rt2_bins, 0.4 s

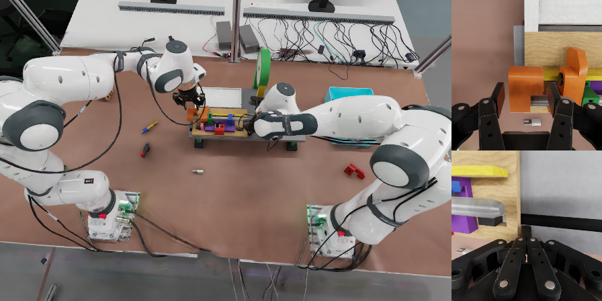R 368 -112 145, -1 25 -97, 4 -97 -26, 1. L 439 172 227, 1 -2 -100, 4 -100 2, 52. Camera -163 -22 1113, 41 2 -91, 7 -100 1

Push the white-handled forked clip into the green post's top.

0 128 112 147 127 127 133 168 127 137 156 128 129 137 104
